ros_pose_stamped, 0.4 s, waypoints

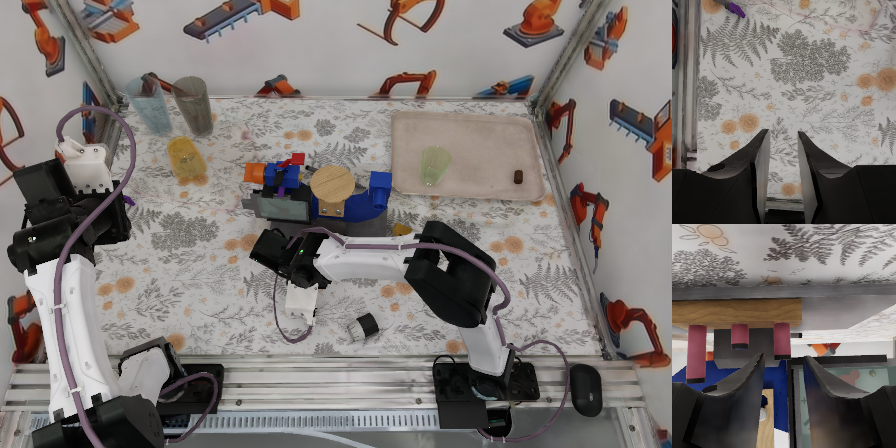R 283 39 65, 52 -1 -85, 7 100 4, 31. L 237 375 233, 71 7 -70, 9 -100 0, 22. Camera -172 7 954, 49 -2 -87, -1 -100 2
right_pose: {position: {x: 0.2825, y: 0.0393, z: 0.0652}, orientation: {x: 0.041, y: 0.961, z: 0.007, w: 0.272}}
right_gripper: {position: 0.0306}
left_pose: {position: {x: 0.2368, y: 0.3746, z: 0.2329}, orientation: {x: -0.922, y: -0.043, z: -0.385, w: 0.017}}
left_gripper: {position: 0.0218}

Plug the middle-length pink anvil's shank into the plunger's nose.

right_pose: {position: {x: 0.2867, y: 0.0372, z: 0.0548}, orientation: {x: 0.044, y: 0.962, z: 0.000, w: 0.268}}
right_gripper: {position: 0.0300}
left_pose: {position: {x: 0.2369, y: 0.3746, z: 0.2331}, orientation: {x: -0.922, y: -0.043, z: -0.385, w: 0.017}}
left_gripper: {position: 0.0211}
